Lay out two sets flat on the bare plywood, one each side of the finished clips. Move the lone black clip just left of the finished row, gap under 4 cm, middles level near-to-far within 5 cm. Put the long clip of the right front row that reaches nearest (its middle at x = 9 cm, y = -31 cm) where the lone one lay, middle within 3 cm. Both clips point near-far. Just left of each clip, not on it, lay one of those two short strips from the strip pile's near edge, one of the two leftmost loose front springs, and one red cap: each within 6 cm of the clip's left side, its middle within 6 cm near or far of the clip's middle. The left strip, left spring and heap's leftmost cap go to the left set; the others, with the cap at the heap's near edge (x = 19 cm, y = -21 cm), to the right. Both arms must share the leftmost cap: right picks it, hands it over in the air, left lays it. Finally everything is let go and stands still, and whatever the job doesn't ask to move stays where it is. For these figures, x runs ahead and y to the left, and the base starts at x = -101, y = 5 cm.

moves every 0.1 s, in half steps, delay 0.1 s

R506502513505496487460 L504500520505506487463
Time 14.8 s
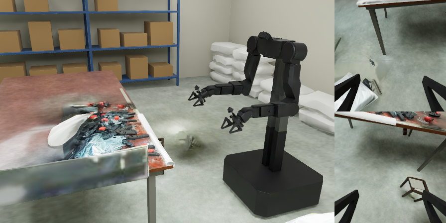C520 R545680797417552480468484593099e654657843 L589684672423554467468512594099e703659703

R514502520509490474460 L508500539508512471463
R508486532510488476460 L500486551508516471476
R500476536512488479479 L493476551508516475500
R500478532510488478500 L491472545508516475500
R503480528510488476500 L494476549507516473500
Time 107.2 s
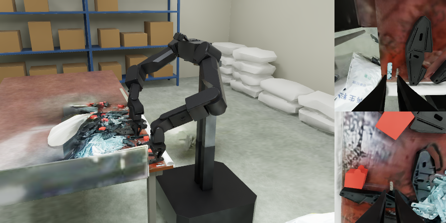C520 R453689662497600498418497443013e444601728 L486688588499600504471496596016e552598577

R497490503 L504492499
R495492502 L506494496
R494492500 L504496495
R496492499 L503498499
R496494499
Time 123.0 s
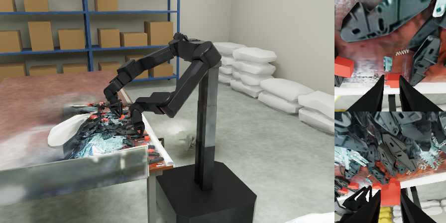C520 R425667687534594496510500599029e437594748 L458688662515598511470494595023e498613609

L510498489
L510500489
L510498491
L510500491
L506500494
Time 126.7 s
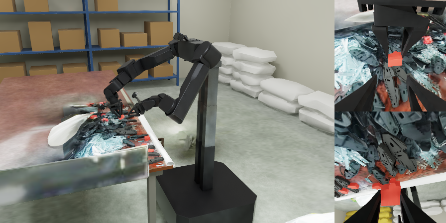C520 R425667687534594496510500599029e437594748 L438661684414550509511501599046e505626615

L480508510
L480508510
L484506509
L489504507
L492502504
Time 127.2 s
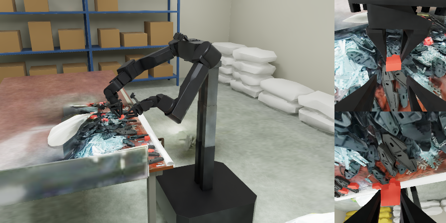C520 R425667687534594496510500599029e437594748 L436662685414550509511501599046e504626617

L494502504
L494502504
L494502504
L495502507
L498500506
hold
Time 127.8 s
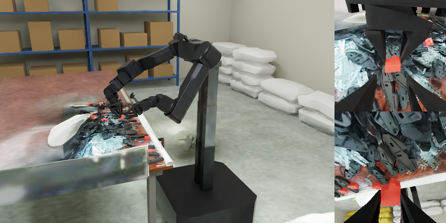C520 R425667687534594496510500599029e437594748 L435663686414550509510501599046e504626618

hold
hold
L495506502
L488512504
L486514504
L485512501
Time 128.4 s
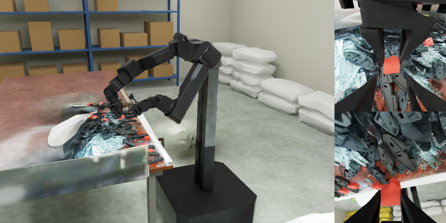C520 R425667687534594496510500599029e437594748 L434664687414550509510500599046e504627618

L490506499
L490506499
L489506502
L491504501
L491504501
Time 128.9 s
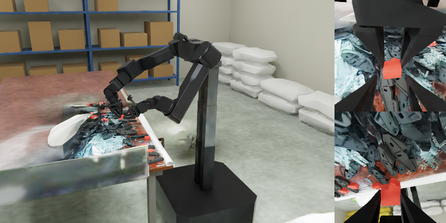C520 R425667687534594496510500599029e437594748 L431666687414550508510501599046e503628620

L489504502
L489504501
L495500502
hold
hold
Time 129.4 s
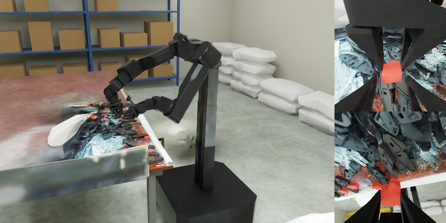C520 R425667687534594496510500599029e437594748 L429667687414550508510501599046e503628621

hold
L500498500500502500494
L500498500500502500494
L499498497500500500488
L499498496499500502488
L499496497499500502488
L501498498500500500488
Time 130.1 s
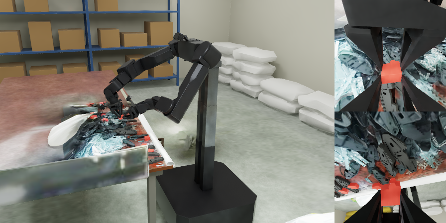C520 R425667687534594496511500599029e437594748 L429667687414550509510501599029e503628621

L501498498500500500488
L501498498500500500488
L500498500500500500494
L499496502500500500494
L500496500500500500494
